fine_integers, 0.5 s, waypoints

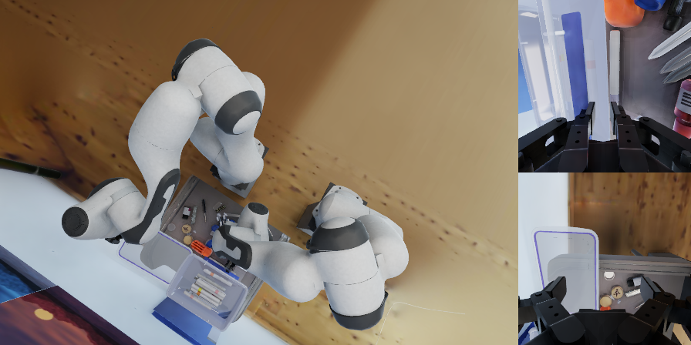R 347 -400 225, 0 0 -100, -100 1 0, 85. L 345 -46 56, 73 4 -68, -68 7 -73, 19. Camera 139 -35 1259, -14 -8 -99, -49 87 0
34725,-39992,22468,-22125,22277,24,8463,34527,-4561,5557,-16698,17605,-6915,1898

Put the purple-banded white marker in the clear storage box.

34735,-39983,22477,-22124,22275,19,8497,35010,-4885,3293,-16938,17731,-6621,1912
